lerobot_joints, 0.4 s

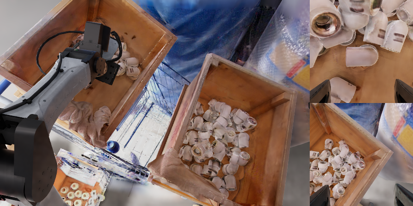R joints 50 77 89 -68 22 28, 251 -198 289, 61 15 -78, 26 -96 2, 69. L joints -11 109 81 -33 -14 15, 466 348 98, 52 14 -84, -29 -90 -33, 69. Camera 62 178 704, 42 -1 -91, -1 -100 1
{"right_j1.pos": 49.6, "right_j2.pos": 77.1, "right_j3.pos": 89.1, "right_j4.pos": -68.4, "right_j5.pos": 21.5, "right_j6.pos": 27.8, "right_grip.pos": 70, "left_j1.pos": -11.5, "left_j2.pos": 109.2, "left_j3.pos": 81.4, "left_j4.pos": -33.0, "left_j5.pos": -14.0, "left_j6.pos": 14.7, "left_grip.pos": 70}

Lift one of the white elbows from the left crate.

{"right_j1.pos": 50.5, "right_j2.pos": 78.7, "right_j3.pos": 91.9, "right_j4.pos": -69.9, "right_j5.pos": 22.0, "right_j6.pos": 28.6, "right_grip.pos": 69, "left_j1.pos": -11.3, "left_j2.pos": 112.1, "left_j3.pos": 81.1, "left_j4.pos": -30.0, "left_j5.pos": -15.3, "left_j6.pos": 16.0, "left_grip.pos": 69}
